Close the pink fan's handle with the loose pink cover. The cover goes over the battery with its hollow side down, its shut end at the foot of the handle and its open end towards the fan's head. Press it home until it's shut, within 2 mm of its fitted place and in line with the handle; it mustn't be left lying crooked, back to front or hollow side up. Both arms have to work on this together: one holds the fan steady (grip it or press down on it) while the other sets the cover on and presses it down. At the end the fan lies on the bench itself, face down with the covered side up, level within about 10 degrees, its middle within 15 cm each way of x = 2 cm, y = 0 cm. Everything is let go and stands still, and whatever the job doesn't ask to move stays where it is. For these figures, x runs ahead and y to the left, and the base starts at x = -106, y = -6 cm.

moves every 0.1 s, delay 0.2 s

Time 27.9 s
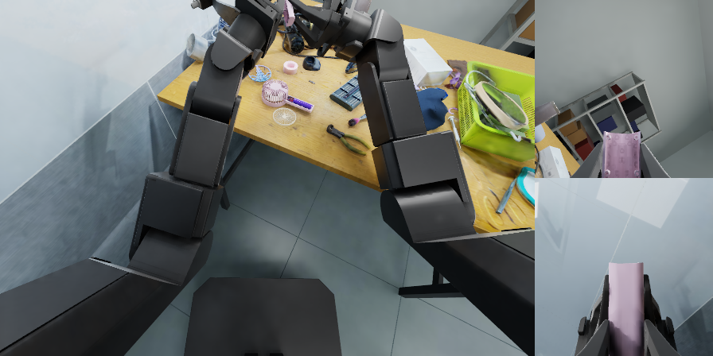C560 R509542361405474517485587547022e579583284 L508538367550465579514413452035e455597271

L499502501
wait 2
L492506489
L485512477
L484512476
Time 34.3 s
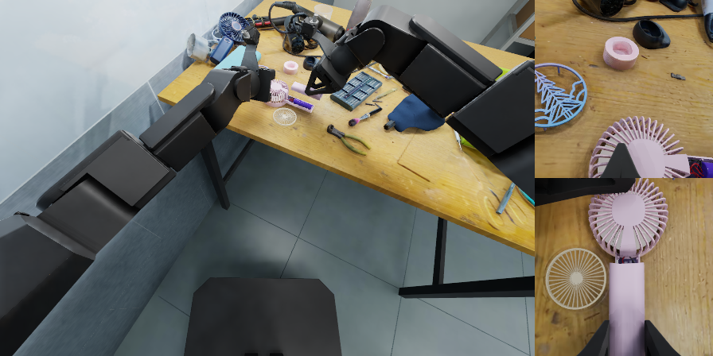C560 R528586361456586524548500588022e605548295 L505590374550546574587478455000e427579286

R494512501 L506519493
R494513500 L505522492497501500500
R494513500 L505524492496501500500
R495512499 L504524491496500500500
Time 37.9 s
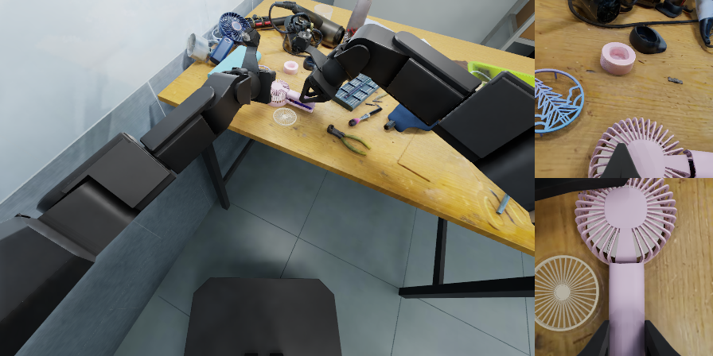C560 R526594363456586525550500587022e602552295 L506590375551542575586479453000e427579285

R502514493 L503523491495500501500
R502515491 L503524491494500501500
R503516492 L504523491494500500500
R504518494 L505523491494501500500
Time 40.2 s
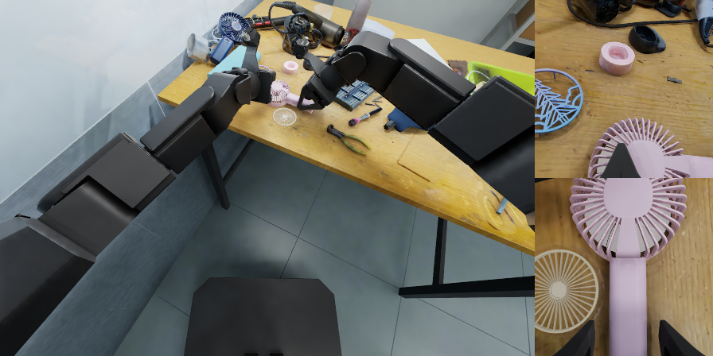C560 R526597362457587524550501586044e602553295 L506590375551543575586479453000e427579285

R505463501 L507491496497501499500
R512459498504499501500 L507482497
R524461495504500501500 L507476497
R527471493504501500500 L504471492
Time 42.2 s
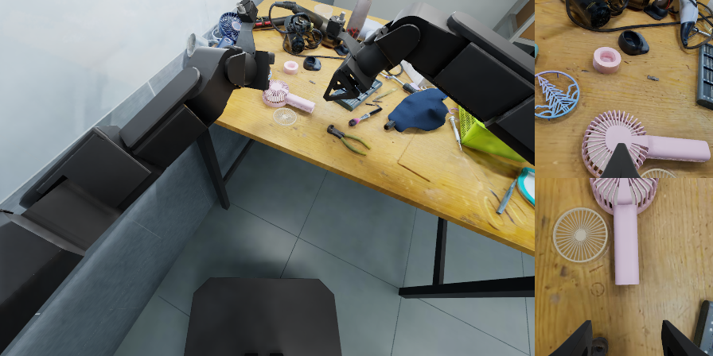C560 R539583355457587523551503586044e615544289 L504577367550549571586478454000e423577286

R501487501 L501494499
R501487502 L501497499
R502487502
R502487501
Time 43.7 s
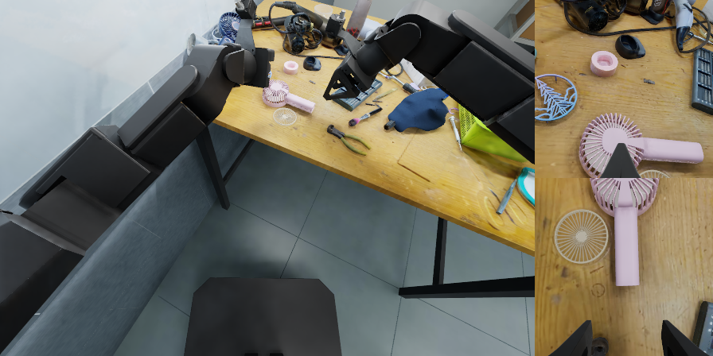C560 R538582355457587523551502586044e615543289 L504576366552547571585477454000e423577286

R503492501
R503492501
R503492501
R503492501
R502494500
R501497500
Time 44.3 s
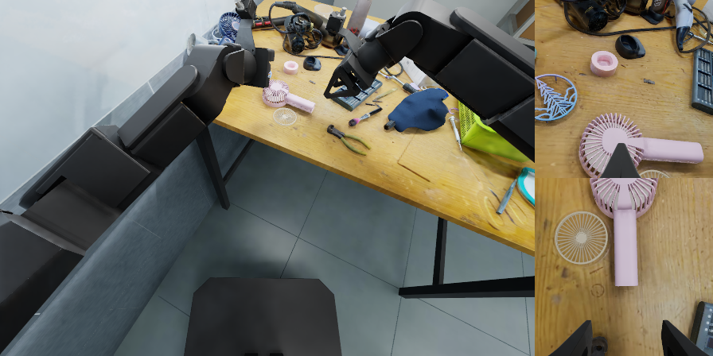C560 R538580355457587524551501586044e615543289 L504576366552547571585477454000e423577286

hold
L500500500500500500540
L500500500500500500540
L500500500500500500536
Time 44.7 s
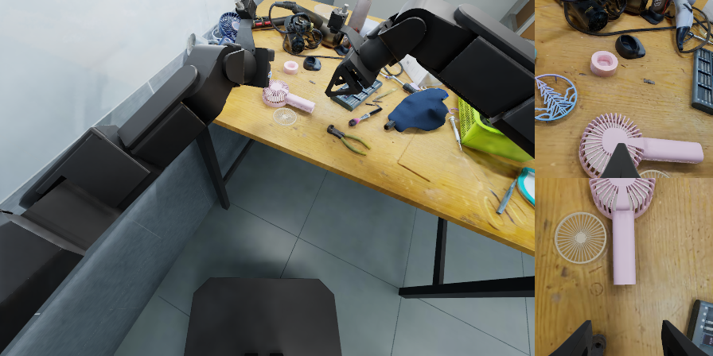C560 R539580355457587524551501586044e616542289 L504576366552547571585477454009e423577286

L500500500500500500515
hold
hold
hold
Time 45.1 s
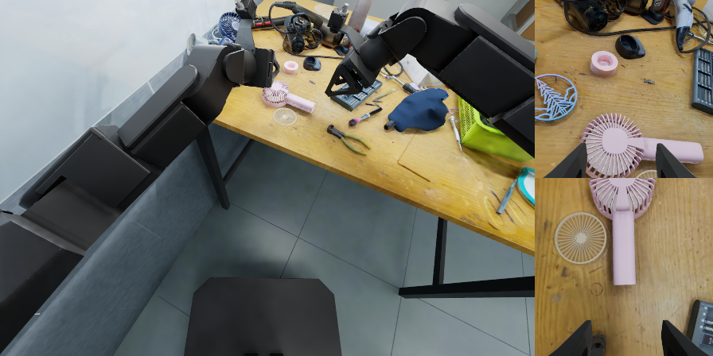C560 R539579355457587525551501586044e616542289 L504576366552547571585477454044e423577286

hold
hold
hold
hold
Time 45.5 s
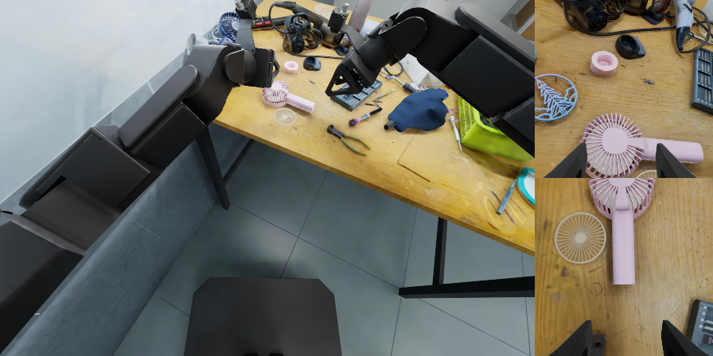C560 R539579355457587525551501586044e616542289 L504576366552547571585477454044e423577286

hold
hold
hold
hold
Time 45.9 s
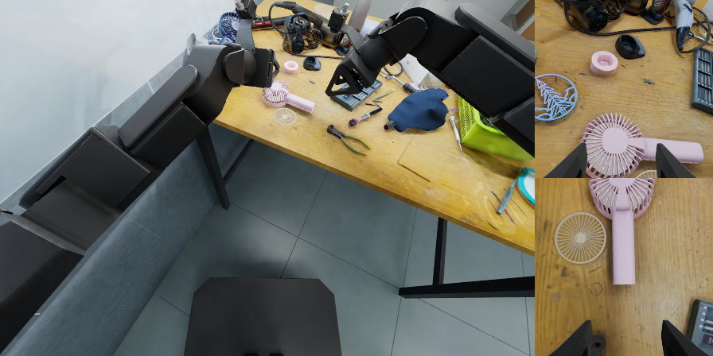C560 R539579355457587525551501586044e616542289 L504576366552547571585477454044e423577286

hold
hold
hold
hold
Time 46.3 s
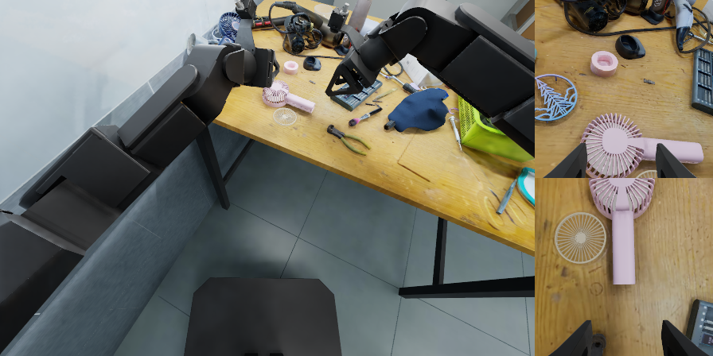C560 R539579355457587525551501586044e616542289 L504575366552547571585477454044e423577286

done
